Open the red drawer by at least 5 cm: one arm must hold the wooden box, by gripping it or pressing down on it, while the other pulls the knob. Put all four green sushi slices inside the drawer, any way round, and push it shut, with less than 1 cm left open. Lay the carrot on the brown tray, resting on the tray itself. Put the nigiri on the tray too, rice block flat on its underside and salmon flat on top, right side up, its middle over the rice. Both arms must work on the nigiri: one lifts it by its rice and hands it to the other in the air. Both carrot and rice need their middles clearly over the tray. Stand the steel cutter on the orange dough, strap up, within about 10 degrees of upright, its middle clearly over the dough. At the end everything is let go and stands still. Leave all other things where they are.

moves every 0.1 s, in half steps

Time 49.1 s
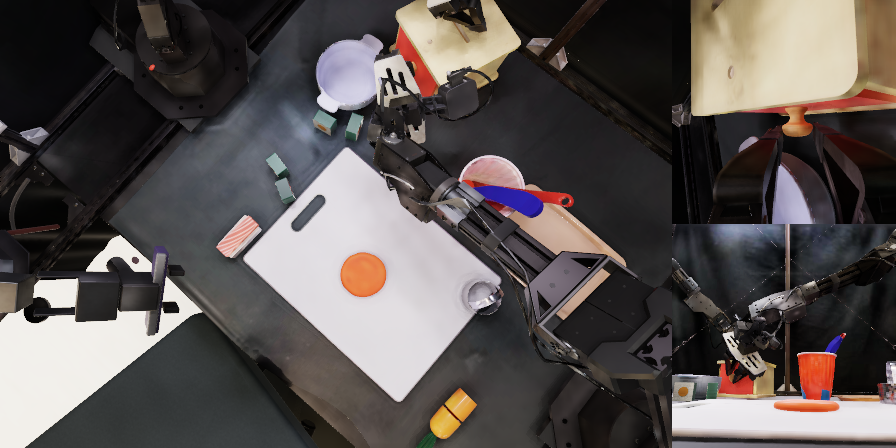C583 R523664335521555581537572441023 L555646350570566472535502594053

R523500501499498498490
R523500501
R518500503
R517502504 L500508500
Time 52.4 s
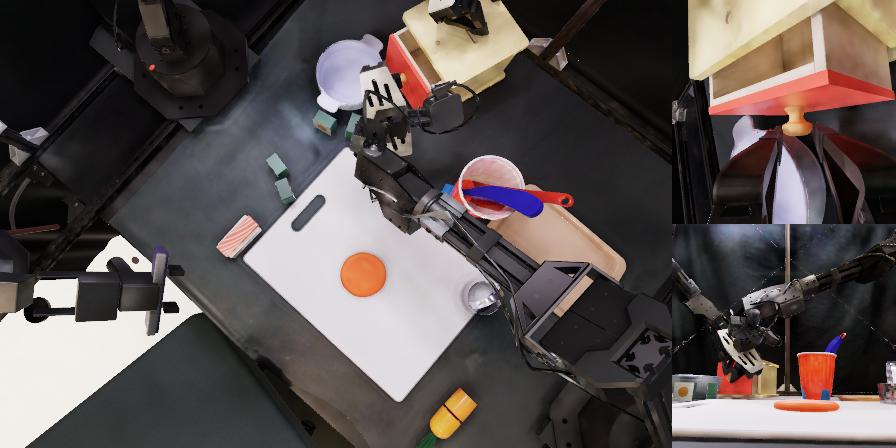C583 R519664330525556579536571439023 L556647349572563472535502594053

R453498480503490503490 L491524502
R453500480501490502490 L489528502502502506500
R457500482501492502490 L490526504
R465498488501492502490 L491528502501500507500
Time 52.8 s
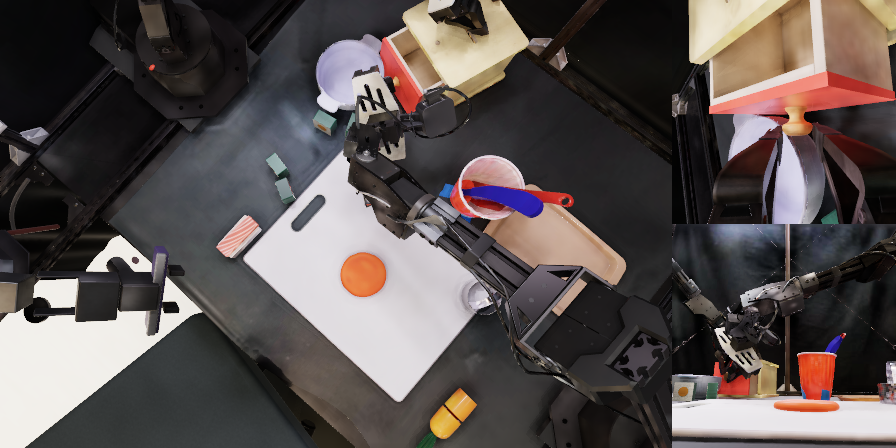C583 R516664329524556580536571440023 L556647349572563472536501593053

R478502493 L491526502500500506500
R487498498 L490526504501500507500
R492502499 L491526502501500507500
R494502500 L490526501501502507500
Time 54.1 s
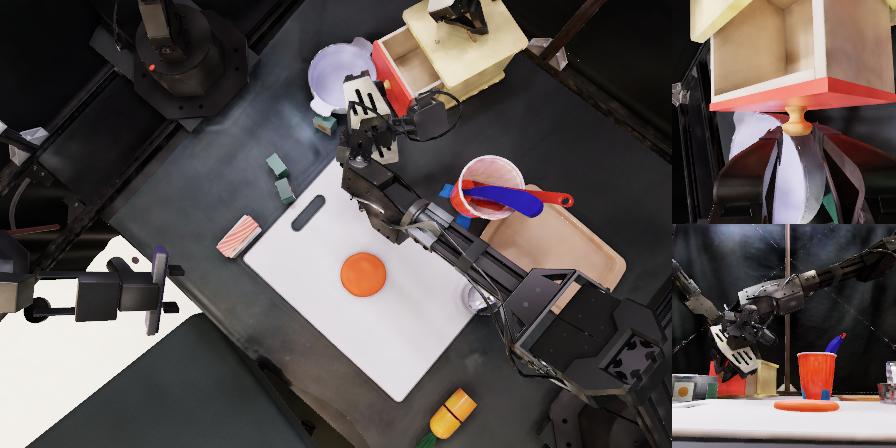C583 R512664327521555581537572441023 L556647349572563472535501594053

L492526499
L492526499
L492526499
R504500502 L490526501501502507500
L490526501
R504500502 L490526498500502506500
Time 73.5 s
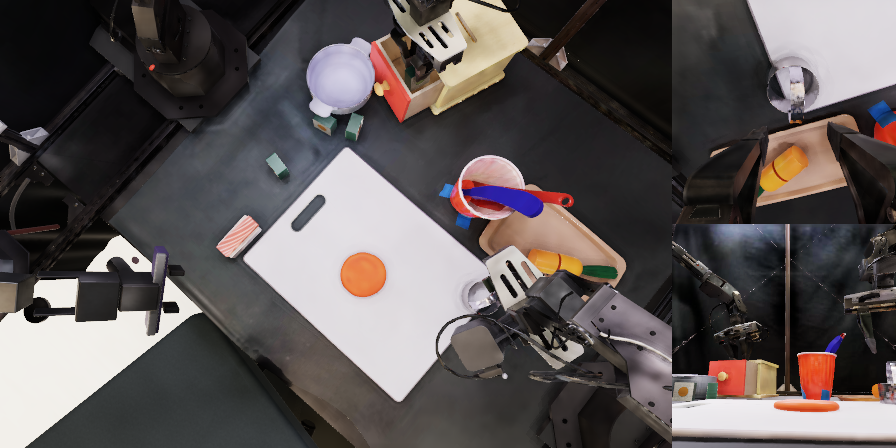C583 R556652241499600499447500585046 L528655330516597482452523585020

L493532495
L492530494
L492530494
L492532494
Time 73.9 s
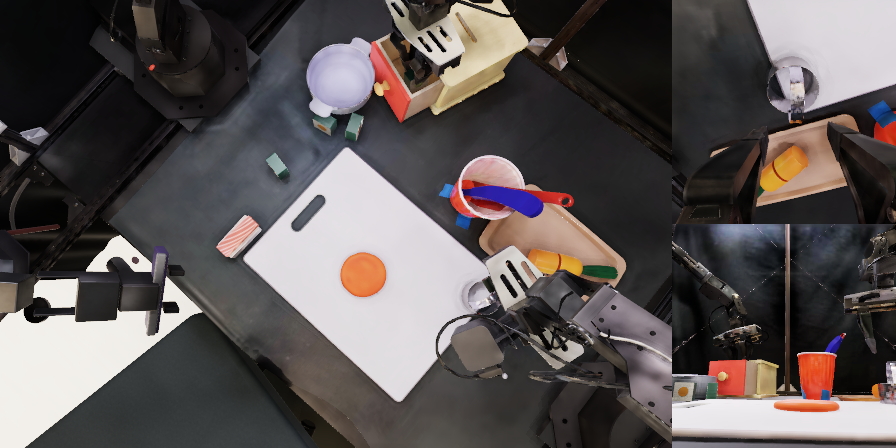C583 R556652241499600499447500585046 L528657330516597482452523585020

L492530494
L492524494
L492520494
L492518494
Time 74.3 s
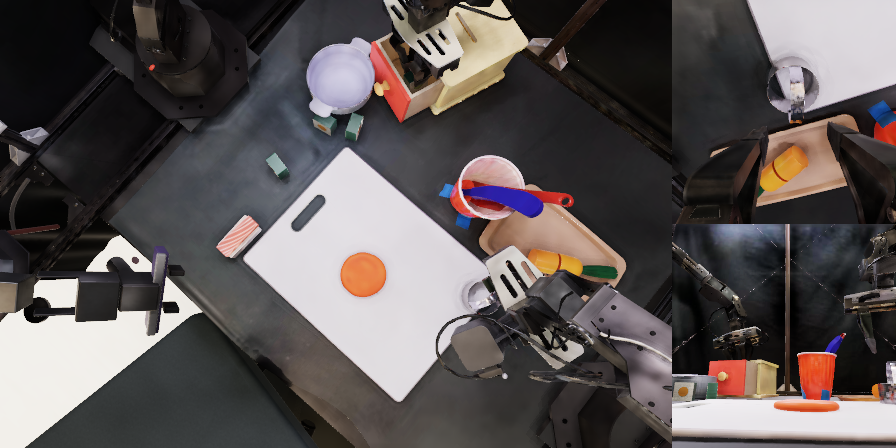C583 R556652241499600499447500585046 L528659330516597482452523585020

L492518494
L492518494
L492516494
L492512494
L495508497
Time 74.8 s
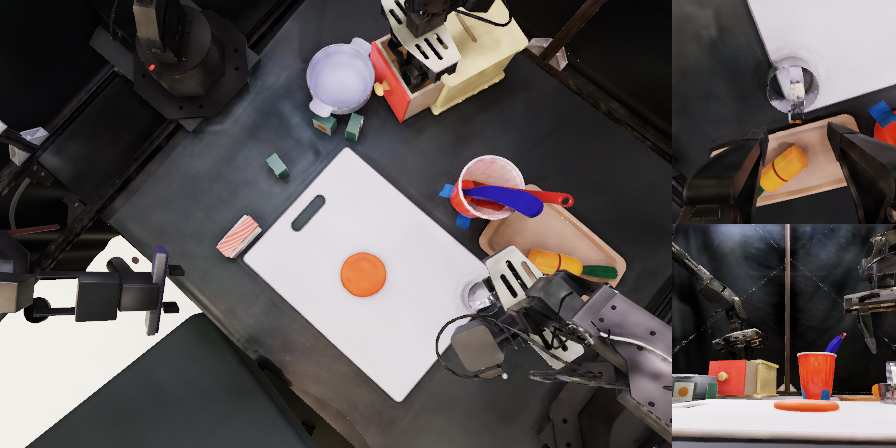C583 R556652241499600499447500585046 L527661330514597482452522585020

L497504497
L500502500
hold
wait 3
L500498500500500500514
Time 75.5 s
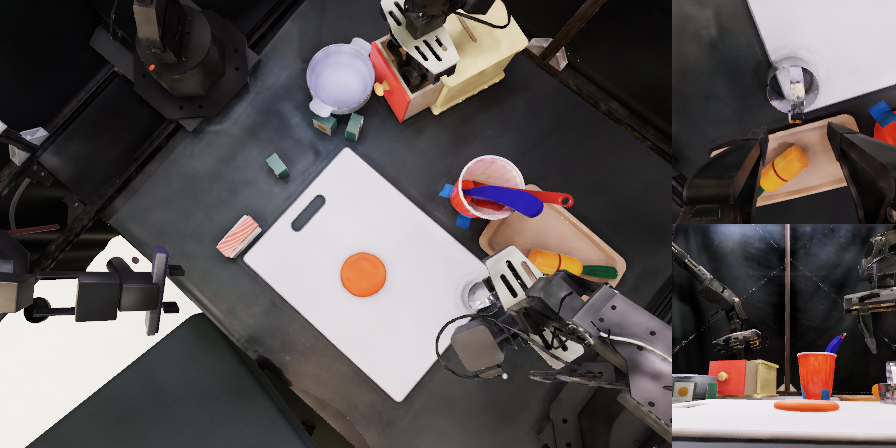C583 R556652241499600499447500585046 L527661329514598482452522585020

L500498500500500500512
L500498500500500500510
hold
hold
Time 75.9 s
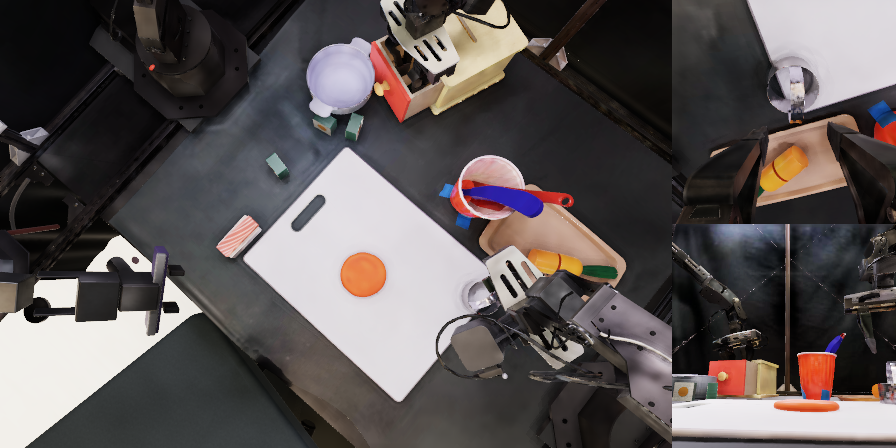C583 R556652241499600499447500585046 L527661329513598482452522585031

hold
R497518500 L501470502
R492534499500502500500 L500440503
R492546497499504498500 L496398501
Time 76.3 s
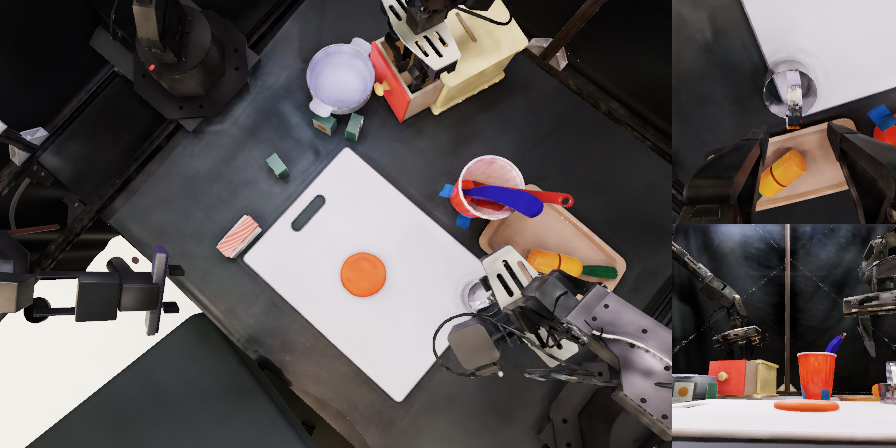C583 R555655242498600500447499585046 L526657330511598482453521586031

R492548494 L493372501
R496534495 L456400483506526492500
R499520496 L421438465513554491500
R502510496 L404476454517574493506
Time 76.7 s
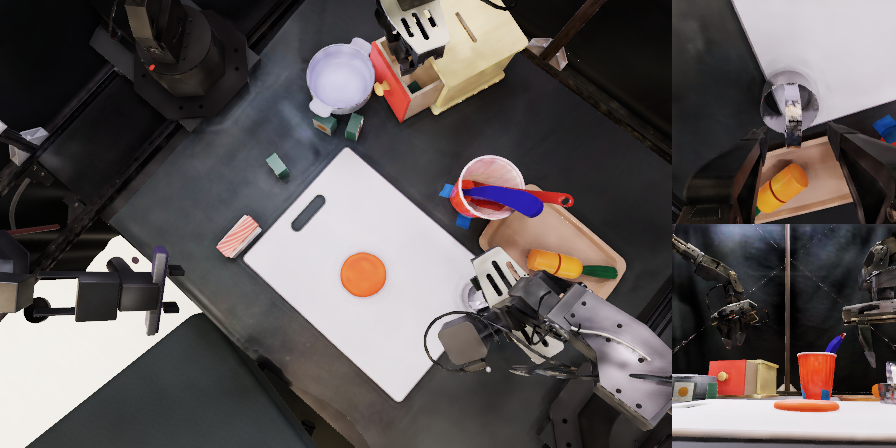C583 R554659242498600500448499585046 L518642326512598484472518594032

R503508497 L402498455517580495506
R503508495 L409510463517582498506
R503504497 L412512466517580498500
R502502499500502500460 L412514466516580500505
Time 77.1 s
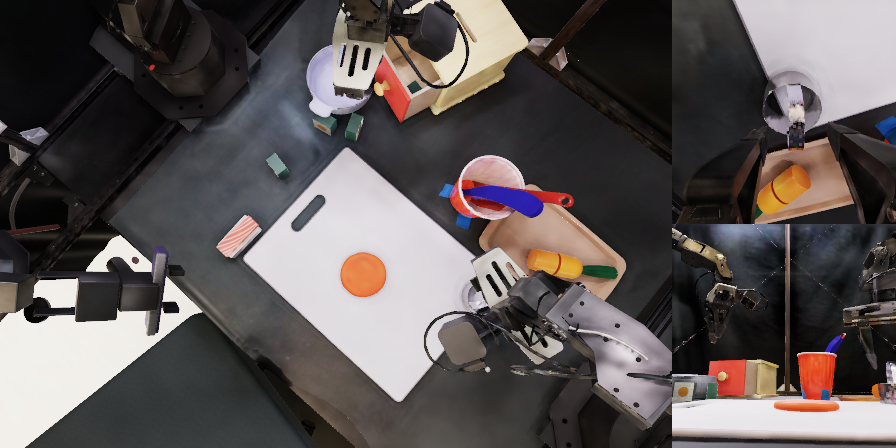C583 R554660241499600499448500586039 L502642318507599489523509597039

R502502499500502500460 L413514465516582500500
R499502498500500500469 L409518463514582501505
R499500498500500500489 L405522461513582502500
R498500501500500500491 L413538465511564504500
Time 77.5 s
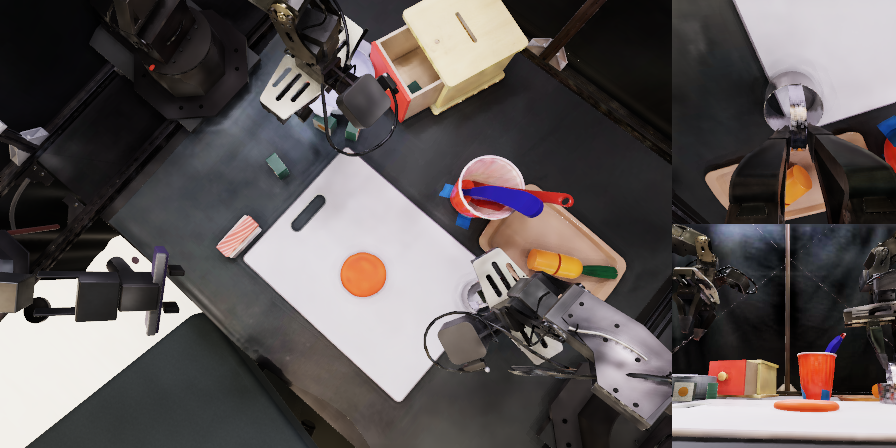C583 R554660241499600499449500586011 L486645310503600494568502574044

R500500500500500500491 L421552468508548503500
R500500500500500500491 L450560480505526503500
L472562490503510503500
L489544499
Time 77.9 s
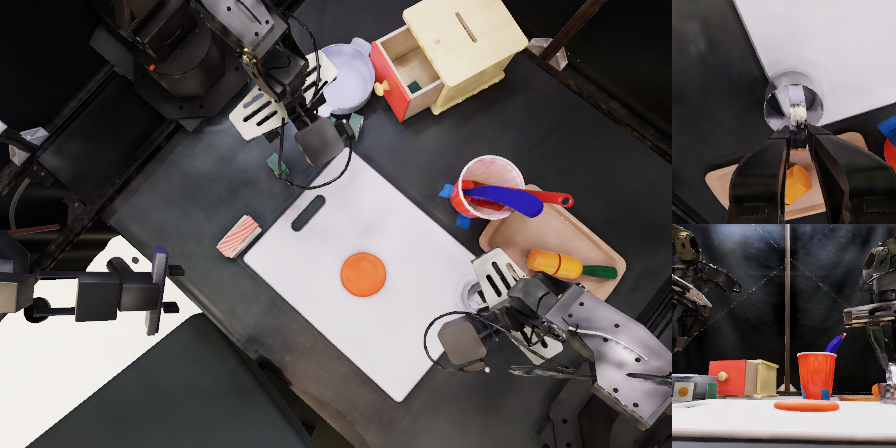C583 R554660241499600499449500586011 L478652306502600496579501561044

L493526504
L495514504
L497512503
L495510504
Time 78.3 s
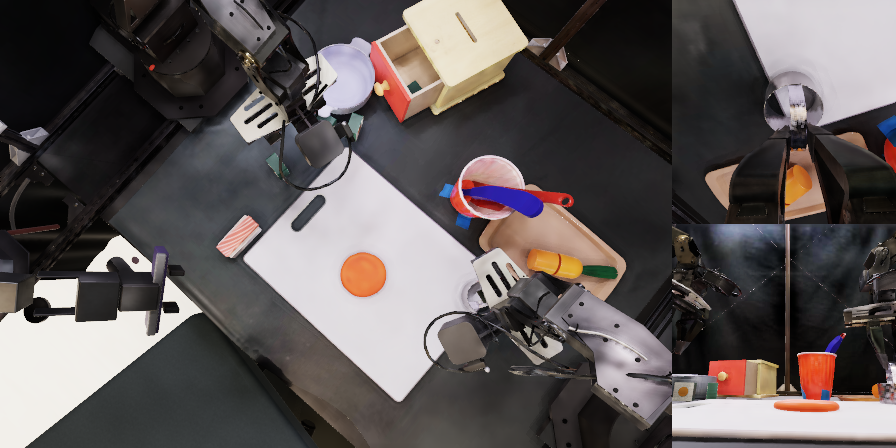C583 R554660241499600499449500586011 L478655306502600496579501561044

L495510504
L497508503
L498506501
hold
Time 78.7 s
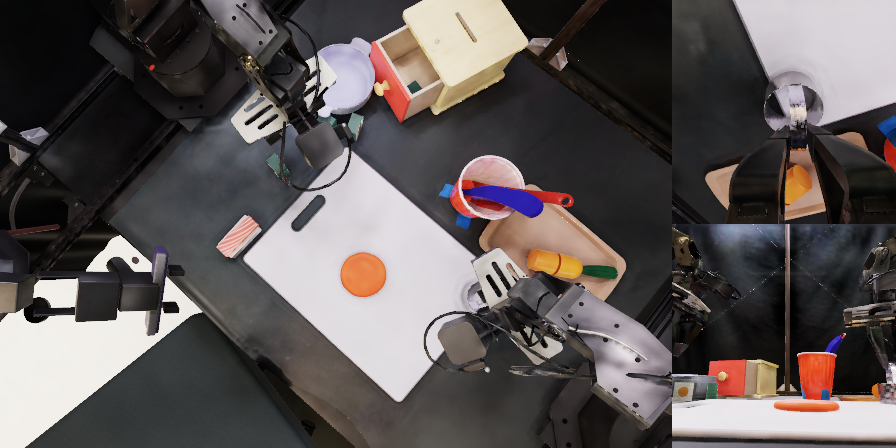C583 R554660241499600499449500586011 L477656307501600497579502562044

hold
hold
R493474501 L484500482
R486448502 L470500465
R454438511 L459504451
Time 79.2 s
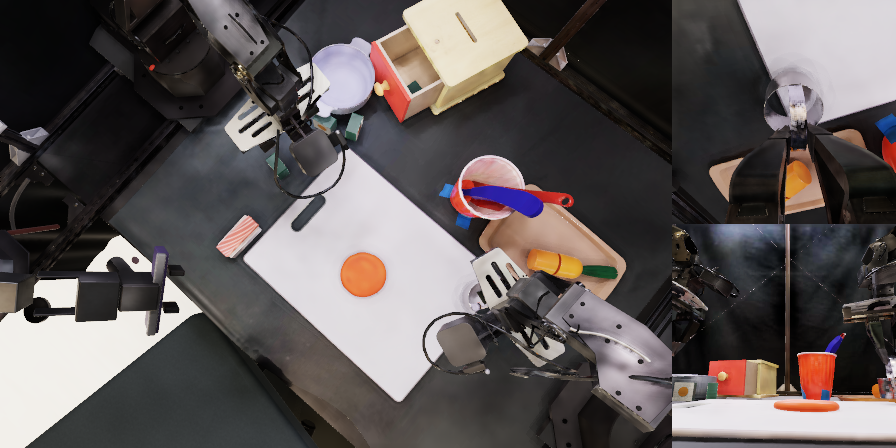C583 R553656241500600498448502586011 L474656303500600497578502563044

R427440516 L455506446
R407458518 L466524458
R401474520 L478542472
R399482522 L491556487
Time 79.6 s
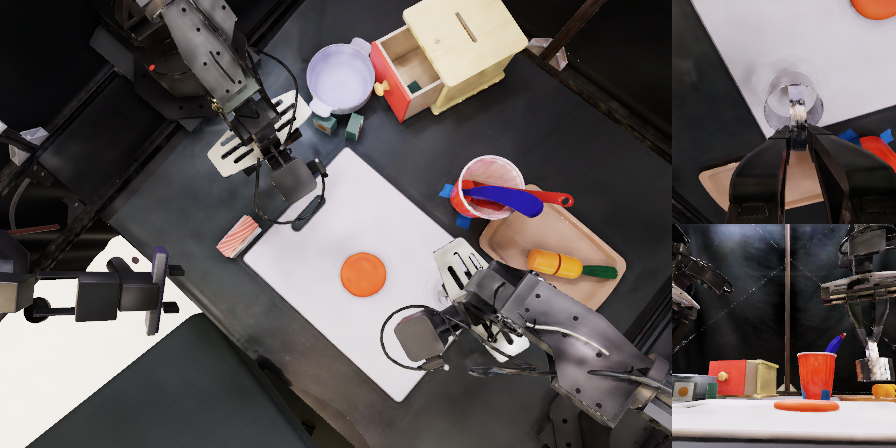C583 R538651244500600498448501586011 L468661296501600497579501562044

R398484523 L498562494
R397484522 L500554497
R397484522 L502546499
R397486522 L502526499
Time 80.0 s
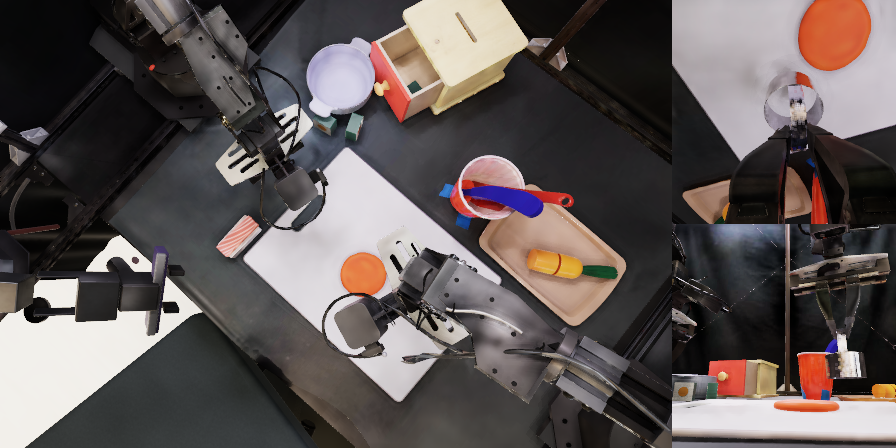C583 R521651247500600498448502586011 L468670296501600497579501562044

R398492523 L500510500
R412508518
R428522515
R455526513
